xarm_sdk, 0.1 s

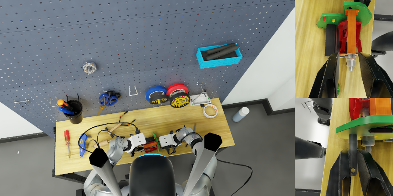R 243 -86 46, -15 58 -80, 97 23 -2, 10. L 243 27 99, 15 -61 -78, -97 -25 1, 24. Camera 6 17 1128, 43 -3 -90, -4 -100 1
right.set_servo_cartesian([242.8, -86.5, 45.6, -178.8, -36.8, 102.9])
right.set_gripper_position(102)
left.set_servo_cartesian([243.0, 27.4, 99.4, 179.4, -38.8, -74.9])
left.set_gripper_position(250)

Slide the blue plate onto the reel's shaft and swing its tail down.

right.set_servo_cartesian([243.7, -87.6, 46.6, -178.9, -37.0, 102.8])
right.set_gripper_position(0)
left.set_servo_cartesian([240.1, 53.0, 118.0, 182.9, -35.5, -67.3])
left.set_gripper_position(255)
